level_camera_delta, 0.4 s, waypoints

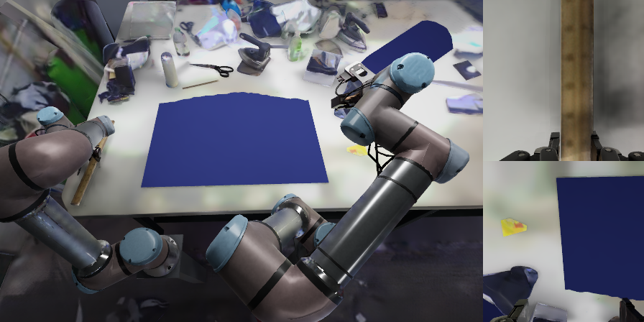R 332 620 534, 2 87 49, -100 2 1, 87. L -700 1010 579, 1 100 0, -99 1 11, 31. Camera 1057, -2 88 48, 100 2 0

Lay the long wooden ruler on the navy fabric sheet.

L613488596501497500469
